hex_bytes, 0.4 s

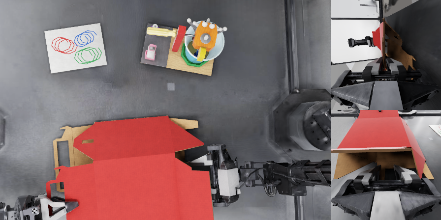R 116 838 -122, -87 49 -9, -10 -1 99, 43. L -165 775 -181, 98 18 10, -18 98 -1, 2. Camera 867, 7 100 6, 100 -7 0

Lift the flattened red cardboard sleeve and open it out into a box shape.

7A17FB86280180B80837A800800800800800800FFF
